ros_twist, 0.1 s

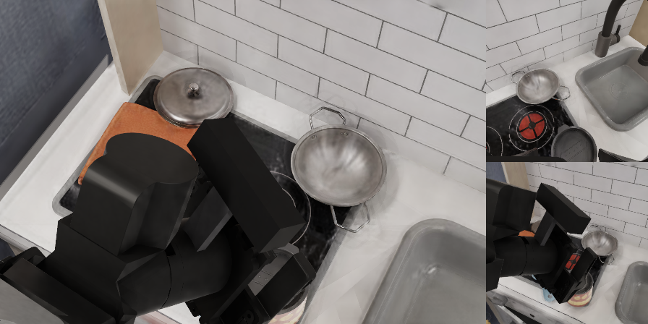R 315 -66 89, 73 -39 -57, -49 -87 -3, 73. Camera 95 -175 676, 45 25 -86, 48 -88 0

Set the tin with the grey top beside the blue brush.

twist: {linear: {x: -0.050, y: 0.016, z: 0.139}, angular: {x: -0.01, y: 0.10, z: 0.03}}
gripper: {position: 0.073}
